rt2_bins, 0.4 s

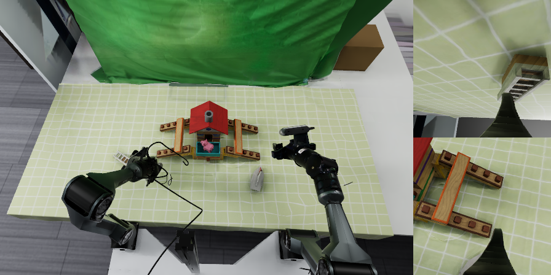R 301 -253 197, 62 20 -76, 27 -96 -3, 57. L 259 327 50, 32 59 -74, -90 43 -5, 44. Camera -83 -6 977, 45 3 -89, 5 -100 0

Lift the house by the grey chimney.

0 159 208 147 149 104 218 107 112 130 135 44 100 231 139
